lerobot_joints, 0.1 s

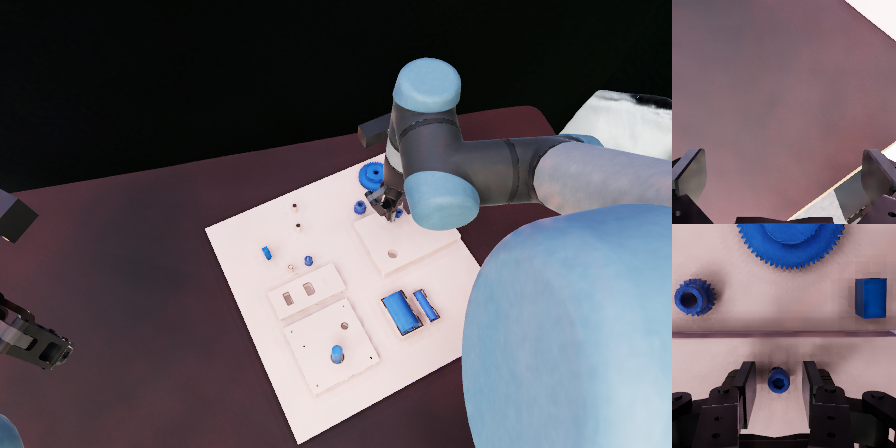R joints -188 -71 117 -136 -90 -23, 526 -192 44, 0 0 -100, 25 -97 0, 27. L joints -203 -118 115 -90 -91 17, 331 254 319, 3 -3 -100, -64 -77 0, 85. Camera 143 4 759, 46 -11 -88, -22 -98 0
{"right_j1.pos": -188.5, "right_j2.pos": -70.9, "right_j3.pos": 116.9, "right_j4.pos": -136.2, "right_j5.pos": -90.0, "right_j6.pos": -22.6, "right_grip.pos": 32, "left_j1.pos": -203.1, "left_j2.pos": -117.7, "left_j3.pos": 115.4, "left_j4.pos": -90.2, "left_j5.pos": -90.8, "left_j6.pos": 17.2, "left_grip.pos": 100}

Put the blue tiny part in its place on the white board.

{"right_j1.pos": -188.5, "right_j2.pos": -70.8, "right_j3.pos": 116.9, "right_j4.pos": -136.2, "right_j5.pos": -90.0, "right_j6.pos": -22.5, "right_grip.pos": 29, "left_j1.pos": -203.1, "left_j2.pos": -117.7, "left_j3.pos": 115.4, "left_j4.pos": -90.2, "left_j5.pos": -90.8, "left_j6.pos": 17.2, "left_grip.pos": 100}
